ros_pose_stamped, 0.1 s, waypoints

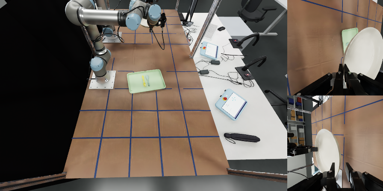R 481 -129 443, -2 75 -66, 1 -66 -75, 27. L 478 95 402, 1 -60 -80, 1 -80 60, 4. Camera 408 -1135 988, 1 50 -87, 100 -1 1
right_pose: {position: {x: 0.4815, y: -0.1293, z: 0.4429}, orientation: {x: -0.910, y: -0.009, z: 0.006, w: 0.414}}
right_gripper: {position: 0.0268}
left_pose: {position: {x: 0.4779, y: 0.0949, z: 0.4017}, orientation: {x: 0.948, y: 0.005, z: 0.002, w: 0.317}}
left_gripper: {position: 0.0045}

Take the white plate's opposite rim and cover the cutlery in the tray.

right_pose: {position: {x: 0.4815, y: -0.1254, z: 0.4379}, orientation: {x: -0.911, y: -0.004, z: 0.011, w: 0.412}}
right_gripper: {position: 0.0320}
left_pose: {position: {x: 0.4779, y: 0.0956, z: 0.4013}, orientation: {x: 0.949, y: 0.004, z: 0.002, w: 0.316}}
left_gripper: {position: 0.0002}
